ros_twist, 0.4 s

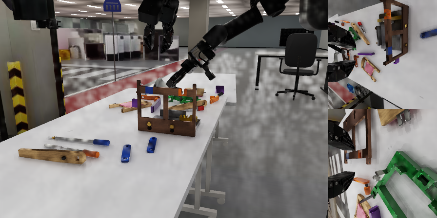R 527 -476 70, 70 5 -71, 6 99 13, 47. L 437 18 281, 27 -55 -79, 96 10 27, 29. Camera 174 842 318, 27 -92 -27, -96 -28 0

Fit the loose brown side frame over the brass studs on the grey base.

right_twist: {linear: {x: 0.000, y: -0.027, z: -0.017}, angular: {x: -0.03, y: -0.01, z: 0.00}}
right_gripper: {position: 0.048}
left_twist: {linear: {x: 0.000, y: 0.000, z: 0.000}, angular: {x: 0.00, y: 0.00, z: 0.00}}
left_gripper: {position: 0.029}
